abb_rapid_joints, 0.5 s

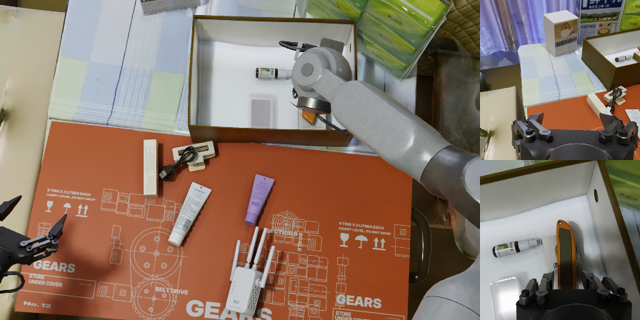R joints 16 62 -75 70 144 -24 54, 612 -139 62, 25 -3 -97, -13 -99 -1, 44. L joints 117 -68 -72 -136 -24 34 31, 293 332 222, 77 -22 -60, -27 -96 0, 89. Camera 120 -37 1329, 26 3 -97, 11 -99 0
T_ROB_R: MoveAbsJ [15.5,61.9,-74.6,69.6,144.4,-24.5,54.5], vmax, fine, tool0;
T_ROB_R: g_MoveTo 43.5;
T_ROB_L: MoveAbsJ [117.4,-68.0,-72.4,-136.3,-24.3,33.9,31.3], vmax, fine, tool0;
T_ROB_L: g_MoveTo 89.4;

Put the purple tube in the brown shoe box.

T_ROB_R: MoveAbsJ [17.5,60.2,-73.8,74.5,146.4,-23.6,58.1], vmax, fine, tool0;
T_ROB_R: g_MoveTo 44.6;
